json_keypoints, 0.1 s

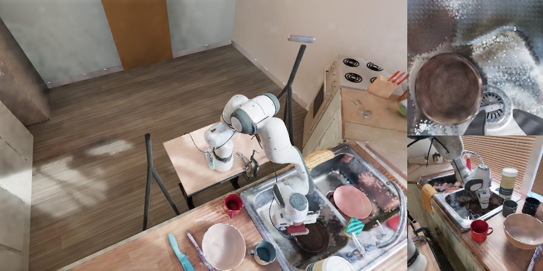R 537 109 -43, 10 21 -97, -39 -89 -23, 40. Camera 650 -459 1124, -57 29 -77, 45 90 0
{"arm": {"points": [524.8, 84.0, 73.3, 548.5, 135.5, -36.6, 525.3, 82.4, -50.3]}}

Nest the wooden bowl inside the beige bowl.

{"arm": {"points": [542.5, 93.3, 50.5, 568.0, 146.3, -58.3, 543.4, 93.9, -73.2]}}
